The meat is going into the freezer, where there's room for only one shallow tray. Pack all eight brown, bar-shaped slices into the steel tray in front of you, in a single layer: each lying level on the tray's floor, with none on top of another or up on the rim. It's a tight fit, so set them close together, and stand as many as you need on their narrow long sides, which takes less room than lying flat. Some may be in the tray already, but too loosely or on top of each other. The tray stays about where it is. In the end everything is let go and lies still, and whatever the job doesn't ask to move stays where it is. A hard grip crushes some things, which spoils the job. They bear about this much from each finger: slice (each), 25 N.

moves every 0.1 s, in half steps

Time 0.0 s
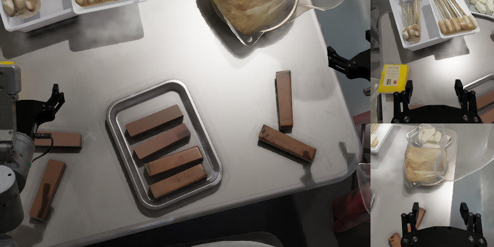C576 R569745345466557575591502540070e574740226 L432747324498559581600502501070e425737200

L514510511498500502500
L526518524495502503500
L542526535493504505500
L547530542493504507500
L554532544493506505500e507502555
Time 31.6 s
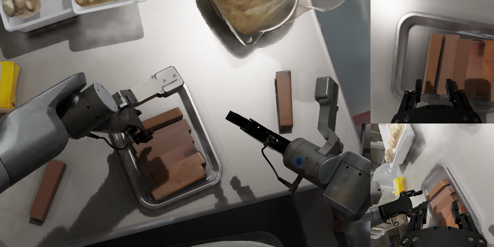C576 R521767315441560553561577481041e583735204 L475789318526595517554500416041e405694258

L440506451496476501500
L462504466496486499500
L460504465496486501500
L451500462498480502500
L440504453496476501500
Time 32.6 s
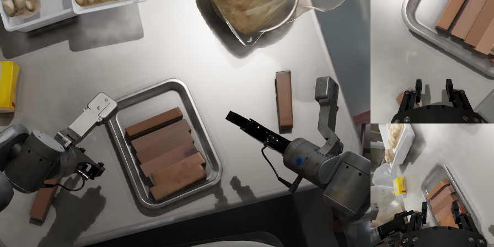C576 R521767315441560553561577481041e583735204 L449791300517597520580498440041e388694236

L462504468498486502500e481482472
L448500463497480504500
L438502455495476503500
L461502470498486502500
L463502472498486502500
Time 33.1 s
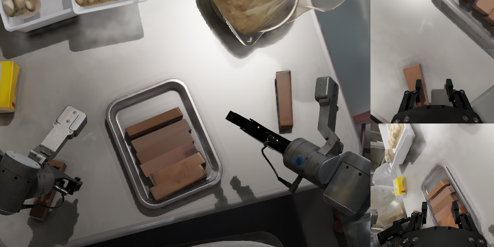C576 R521767315441560553561577481041e583735204 L438791292512597520588499453041e384690227

L463500470498484500500
L459502469498484502500
L469502473498488502500
L476502479500490500500
L483500484500492500500
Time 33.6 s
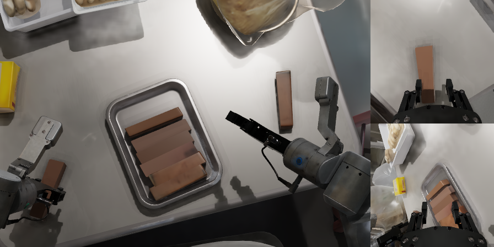C576 R521767315441560553561577481041e583735204 L429791287508597521593500464041e381687220

L487500485498494502500
L488500489
L488502489498496500500
L488502487498494500500
L490502490
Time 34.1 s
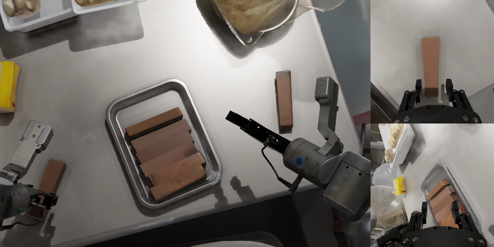C576 R521767315441560553561577481041e583735204 L426792284507598520595500468041e381686218

L490500490500496500500
L495500493
L499500494
L503500496
hold
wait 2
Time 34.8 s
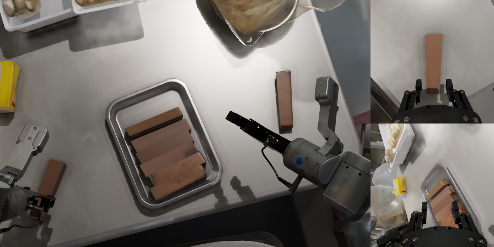C576 R521767315441560553561577481041e583735204 L425791283507598520595500469041e380686217

hold
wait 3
L500510500493500503500
L500518500487500505500
L503534507485500505500
L500546508485500505500
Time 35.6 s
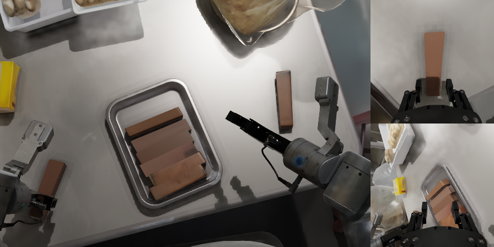C576 R521767315441560553561577481041e583735204 L425796283503599511595500470041e382689222

L502548502491500502500
L502544498
L501528496498500500476
L501514496498500500476
L502506500500500500485
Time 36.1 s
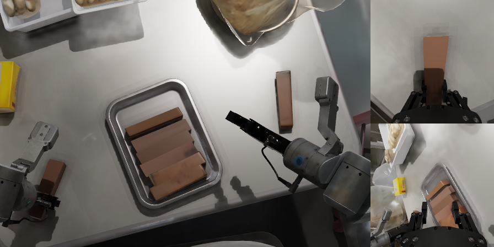C576 R521767315441560553561577481041e583735204 L425803283503600509596499470022e384693226

L500504500500502502495
L500500500
hold
L505484503500500500506
L513468507
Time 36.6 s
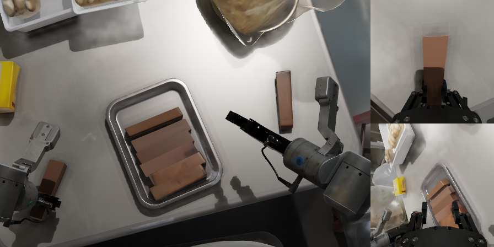C576 R521767315441560553561577481041e583735204 L426802283503600508595500470022e384693226

L522448521
L531438529
L527452526
L521470518
L509486508
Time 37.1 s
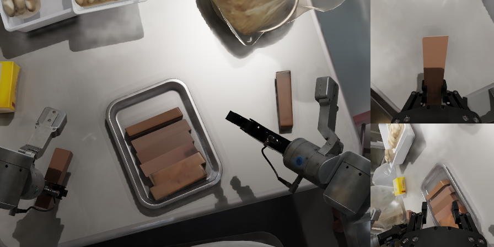C576 R521767315441560553561577481041e583735204 L431791287503600508596500470022e384691228

L505494505
hold
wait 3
R493500507500494500500 L520498510498498498500
R485500513498486502500 L537496518499496494500
R478496520497480504500 L553494529502496492500
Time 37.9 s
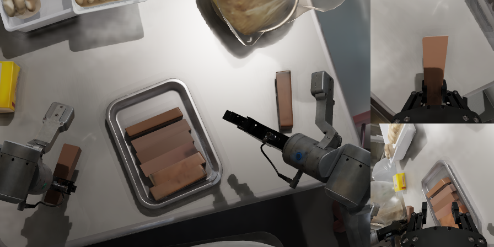C576 R519768316437560548562577484041e584736209 L436791289505600508596497472022e386692231

R474496525499478504500 L560494535500494492500
R472496527499476504500 L566494536500494490500
R482496519500484502500e533494558 L542496525501496494500
R484494521500484502500e541490561 L540496522501496494500
R478500520497478504500 L553494529500494492500
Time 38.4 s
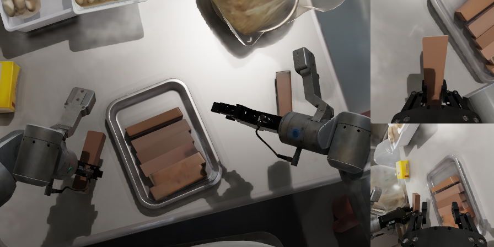C576 R514768321427559534561579494041e590736224 L450789296512599508597490477022e390696238

R474496527497476504500 L566492536500494490500
R482496521500484502500e529482561 L544496527501494494500
R482494521500484502500e536476564 L544498525500494492500
R480502518498478502500 L555498529498490487500
R474496527497476504500 L569496534501490486500
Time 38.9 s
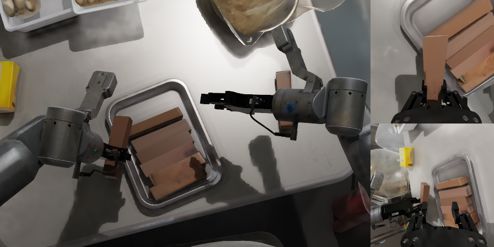C576 R509768325421558519559581503041e594732241 L464788303521597508597481483021e397700246

R482494521498484502500e512476562 L543498521500494492500
R484492517500490502500e523472549 L543500519498492489500
R494500511500490500500 L554502527499486484500
R489500512500488502500 L569500532498484479500
R490498508500492502500e512478533 L539502518498492487500
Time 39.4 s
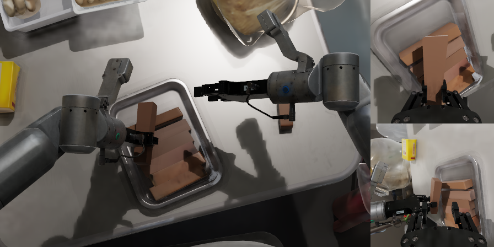C576 R505767328418556509557582508041e595727252 L478787309532594510595468492021e403703250

R493496505e524474523 L541496518499492485500
R504502503 L552492525498486481500
L564490529498484479500
Re518482512 L550478524498486481500e521530496
Re524476515 L537468518497488483500e512526490
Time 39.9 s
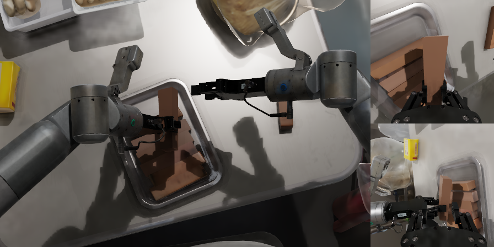C576 R505767329418556509557582508041e599723255 L490783316545588513589454503021e407707251

L530470512499488484500
L525476509500490488500
L519480506498494491500
Re520478512 L511488506499496494500
Re524474515 L509488508e508518491
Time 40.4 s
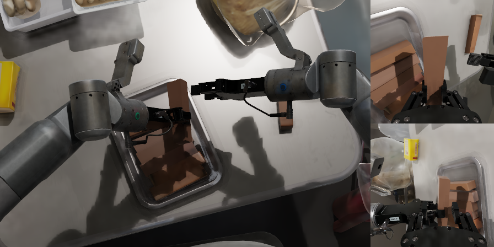C576 R505767329418556509557582508041e601721257 L495777318552584516584447509021e408709251

R504502499 L507490505499496496500e509522487
L514490501497496493500
L510492500
L507492504501498496500
Re516480511 L509490504501496494500e506516491
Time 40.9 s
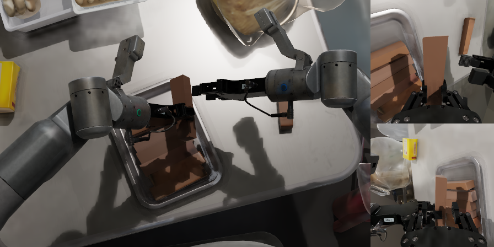C576 R505767329418556509557582508041e602719258 L497775319554582517582444511021e409712249

Re516480513 L505492503e508518489
L507498497
hold
hold
hold
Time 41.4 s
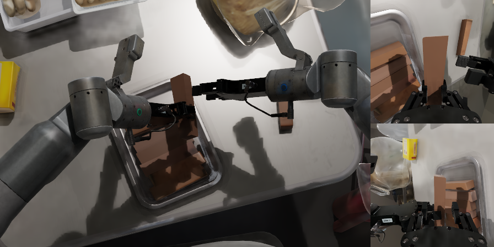C576 R505767329418556509557582508041e604717259 L498774319555582517581443512021e410714248

hold
hold
hold
hold
hold
R493506503
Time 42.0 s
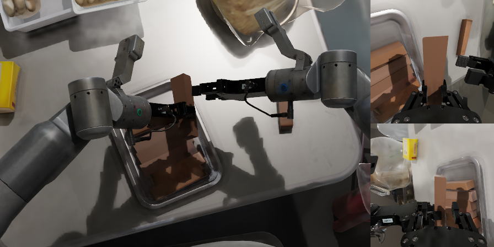C576 R505767329418556509557582508041e603717259 L498774319555582517581443512021e410714248

R485512503
R469524504
R456530503
R461526502 Le510514492
R469520502 Le510518490
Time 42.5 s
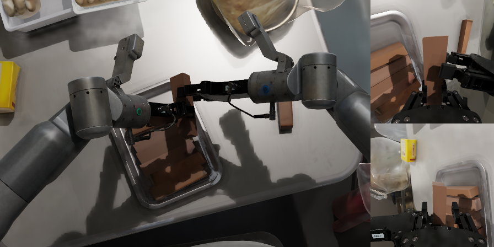C576 R497773330418556509557582508041e598720262 L498774319555582517581443512021e411715248

R483512503500500500470
R492504500500500500470
R498500500500500500480e505492505
R498500500500500500495e507490505 L496500501
hold
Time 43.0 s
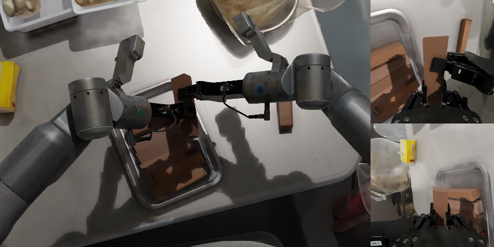C576 R496774330418556509557582508014e597719263 L498774319556581517581442512021e411716247

Le507512493
L498502502500500500521e509514494
L500504500500500500521
L489486496500500500514
L479468492
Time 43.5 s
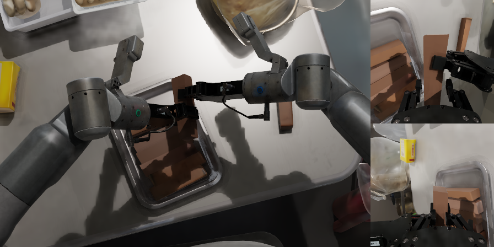C576 R496774330418556509557582508014e597719263 L497772318556581517581442512041e411717246

R498502502505494497500 L462450494503506505500
R494504501509488496500 L454442495505512507500e479486494
R494502501505490497500 L469460502505508505500e491498494
R488504500509484494500 L473472503507516507500
R484510499516472491500 L468474498509530514500
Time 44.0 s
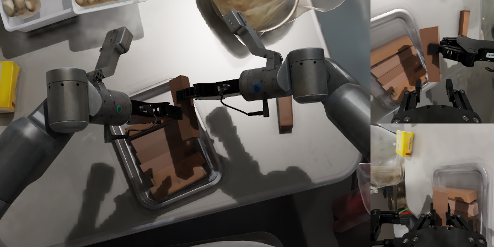C576 R495776329420560503559578522014e595717267 L489763316552584512585448499041e406713245

R478508500518468489500 L456466505513532519500
R479508504520468490500 L456466503513532519500
R479508502520468490500e474464548 L449470488516524522500e458444504
R483508503518470489500e474462546 L443474470518518524500e444440485
R489504504512480492500 L452484474513512519500
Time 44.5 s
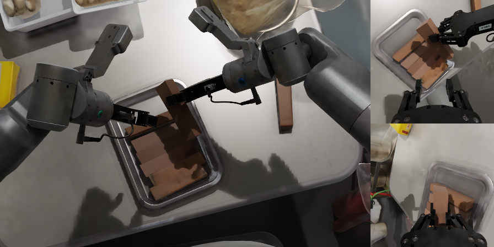C576 R490778329426567492555567549014e588711277 L477756312539591512590465475041e398701247

R489504504509484494500 L459486471513508517500
R487508502514478493500 L453486460516508520500e456458467
R485506501514478493500 L451486458516508520500e452450464
R485506503514478493500 L447484459516508522500
R485508501516476491500 L446482454518508522500
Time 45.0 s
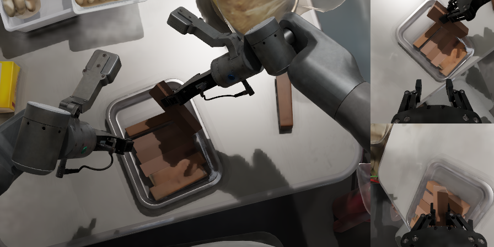C576 R488780329433573487549557566014e582706283 L466753302524594522592485465041e389692239

R485504501514480493500 L457484463514508519500
R484506501514476493500 L471492474510506512500e478470475
R483512503518470489500 L481494484509504508500e483470482
R479510502521466488500 L485492495505502507500
R481508502521466488500 L496494499
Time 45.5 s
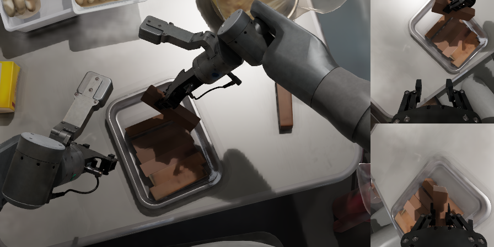C576 R484783329443581482533542585014e573701288 L460751296517595527592495462041e385686233

R481510502521468488500 L499496504
R481510502520468490500
R479510502518466489500 Le497484504
R481510502519468487500 Le497482504
R479510502521468488500 L497496505
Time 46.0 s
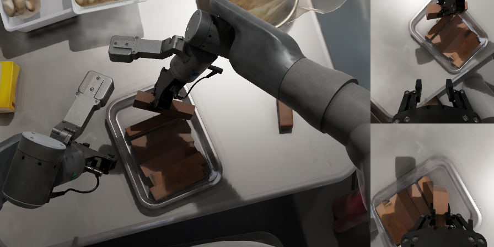C576 R480786329457589483510523597014e561696291 L460751296516595528592495461041e385685234

R482510500520466490500
R481510502520466490500
R481510502521468488500
R482510500519470487500
R482508500516472491500 Le496482501
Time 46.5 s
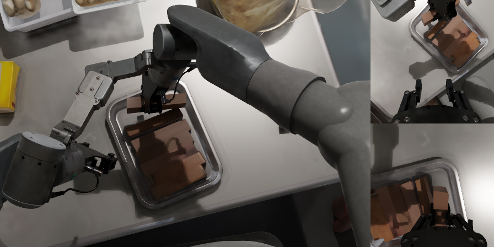C576 R475789329471595488482507598014e550693291 L460751296516595528592495461041e384684234

R487506502513480495500e477504493 Le496482501
R490506500511482494500e483506494
R487506495509482494500
R484506497509482494500
R492504500507486495500
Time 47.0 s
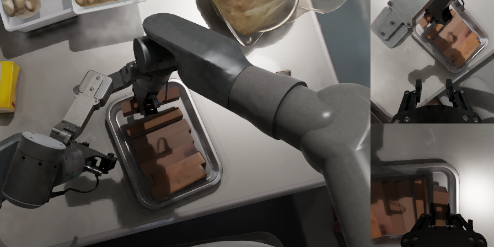C576 R473791329477597493467499594014e545693290 L460751296516595528592496461041e384683234

R493504503507490497500
R495504503507490497500
R496502501505494497500
hold
hold
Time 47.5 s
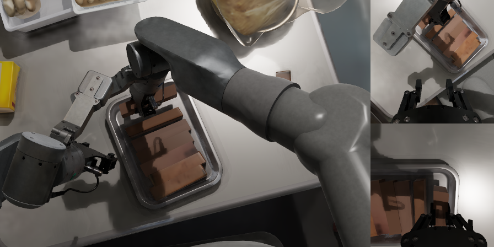C576 R472791329480598495462496592014e543693289 L460751296516595528592496461041e384682234

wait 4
R503506496
R504514493
R506530491
R505542493
R504542491
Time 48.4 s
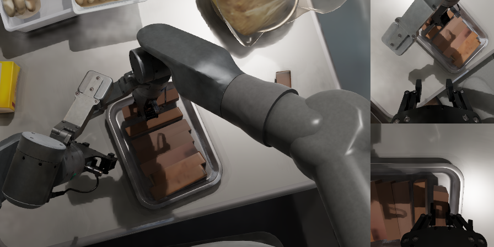C576 R473797329480598496462496592014e542695288 L460751296516595528592496461041e384682234

R502536488496500499500
R505522485
R506512483494500499500
R504506489496500499509e505514495
R503506495498500500509e503514495
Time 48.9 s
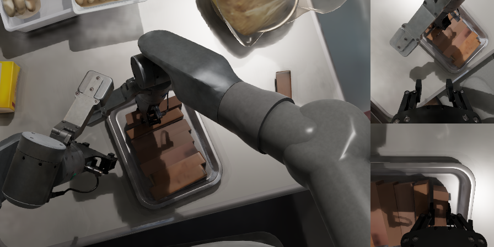C576 R474801326481598494461499592019e541699286 L460751296516595528592496461041e384682234

R496506491497502504506
R501504496
R500486498
R500470498
R504446501498504500500
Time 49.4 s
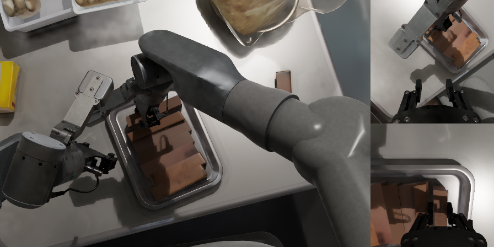C576 R475798325481598493462500593022e545698288 L460751296516595528592496461041e384682234

R512432502500508500500
R527450507501522504518e576490519
R543478509503532505518e586512509
R555498503501538504512
R553502498499538506500
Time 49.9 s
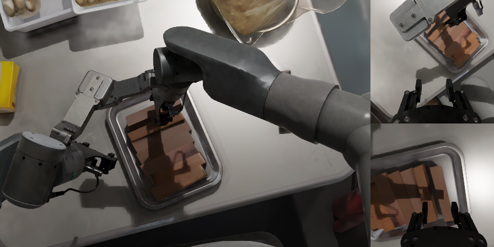C576 R484789327478598500486497599040e562697290 L460751296516595528592496461041e384682234

R557502501499540506500
R557504501499540504500
R555504499499540504500
R555504499501540504500
R555504499501540504500
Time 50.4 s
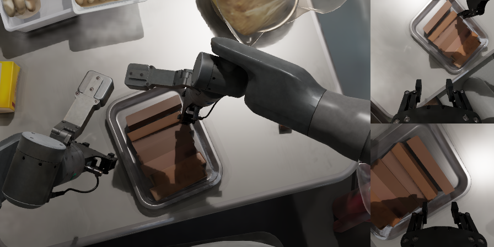C576 R498790329477597510523495597040e579705284 L460751296516595528592496461041e384682234

R556504497499538504500
R555506499499538504500
R557506499499540504500
R556506497499540506500
R557506499501540506500
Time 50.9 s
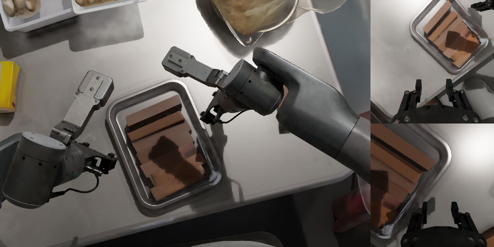C576 R512790330479596519556496583040e589715273 L460751296516595528592496461041e384682234

R560504504502540502500
R559504500500540502500e531520459
R559504502502540502500
R559506502501540504500
R556508497499540504500
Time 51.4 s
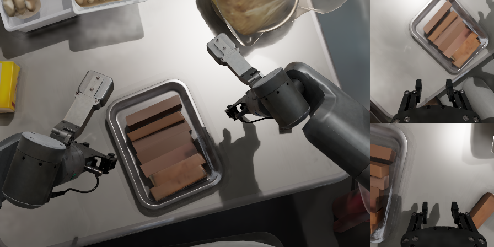C576 R527790331486595528582496558040e595721262 L460751296516595528592496461041e384682234

R555506499501540504500e522512462
R552504496501540506500e528500473
R565504503502538500500
R557504501502536502500
R547504499500532502500
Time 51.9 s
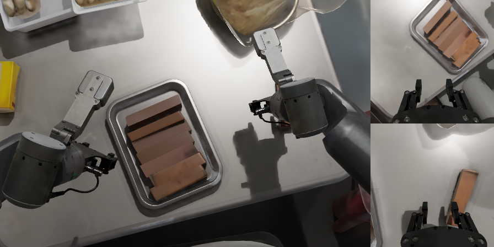C576 R540791332493594533596498527040e599724254 L460751296516595528592496461041e384682234

R539502500500526502500e522490494
R528500502502520502500e522484500
R532500504502516498500
R522500500500514500500
R518500500500512500500
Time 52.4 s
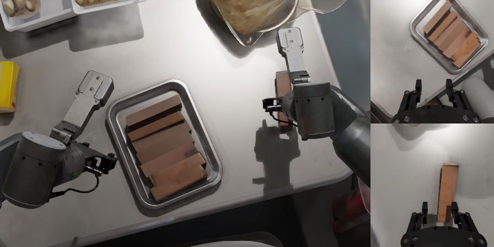C576 R547791332497594534599499511040e602723252 L460751296516595528592496461041e384682234

R516500501500510500500
R514502501500510502500e510492500
R512500500500506500500e512490502
R514500501500506498500
R514500501500508500500
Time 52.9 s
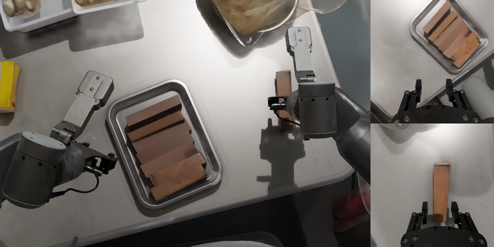C576 R549792333499594534600500504040e603722252 L460751296516595528592496461041e384682234

R510500500
R508500500
R504500501
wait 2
R502510498
R503520496502502500500
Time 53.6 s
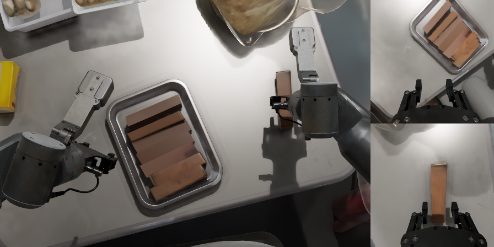C576 R550792333499594535600500502040e603722251 L460751296516595528592496461041e384682234

R502540492
R498554489498502500500
R498550491
R497540495
R498524498500500500477
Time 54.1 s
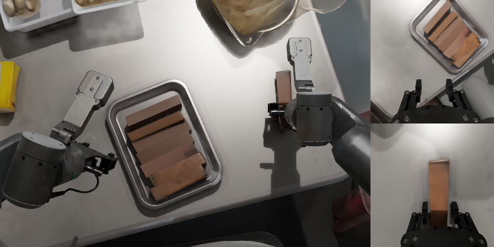C576 R550802332500594535600500501036e602724251 L460751296516595528592496461041e384682234

R498512498500500500477
R496504497500500500485
R499502496498500500495
R499500496
hold
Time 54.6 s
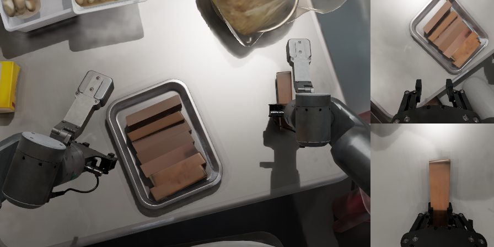C576 R550803332500594534600500500021e601724251 L460751296516595528592496461041e384682234

R493482496
R485466495500498500506
R473448494
R467438489
R471452492
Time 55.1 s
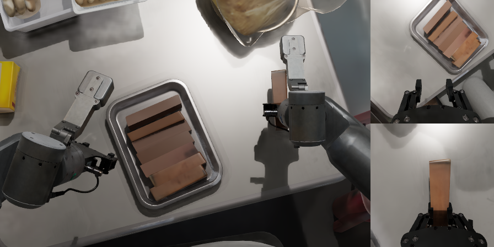C576 R546793329500594534600499501021e601724251 L460751296516595528592496461041e384682234

R480472498e492506498
R492488500
R494496499
hold
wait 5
R490498498501504506500 L516504511499500494500
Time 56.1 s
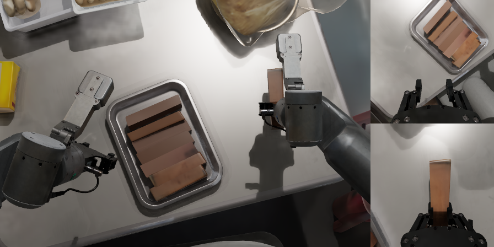C576 R544791329500594535600500501021e600725250 L460751297517595528592495461041e385683235

R478498496504506513500 L533510521496500487500
R469496492504508519500 L547516532493498482500
R465496489504510521500 L555518540492498480500
R465498489504510523500 L559518542492500478500
R477500491501506515500 L539512528495500487500
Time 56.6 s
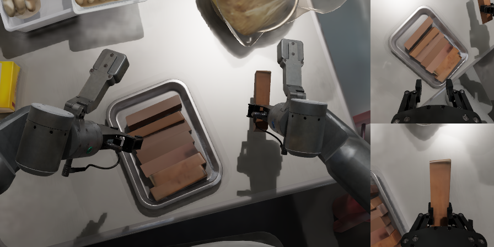C576 R535790327486591538598517494021e601727246 L472755305532592523590478463041e389687242

R479500492502506513500 L538514526495498487500
R469496494504508519500 L553516533492500480500
R463496491504508523500 L559520540490500478500
R477498491503506515500 L540514526495500487500
R477498491503506515500 L540514526495498487500
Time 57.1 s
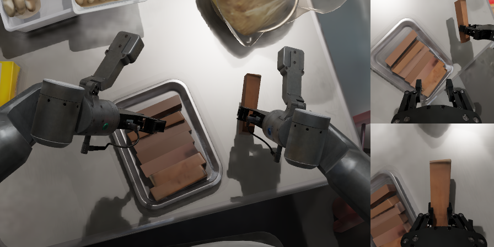C576 R528789326475587542594533488021e601728241 L483758313545587518586463465041e395692249

R467496491504508519500 L552516535491498482500
R463496491504510521500 L561520541492498478500
R475498491501506515500 L542514527495500487500
R479492492501506515500 L540514524493500486500e529508526
R475480495504510521500 L554514535492500480500e540510533
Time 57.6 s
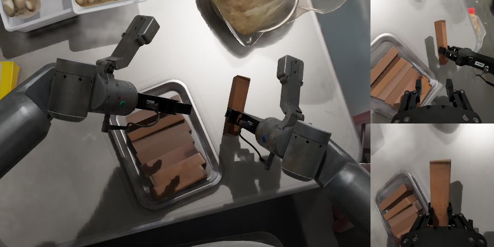C576 R521787324464581547586548483021e600730236 L496761321559580513579447468041e404697256

R471480492504510523500 L557520542492498480500
R483488493503506515500 L540514526495500487500
R479478492504508519500 L531514518496500491500
R475468493505510524500 L531510520496500489500
R477472491502508521500 L529510516496500489500
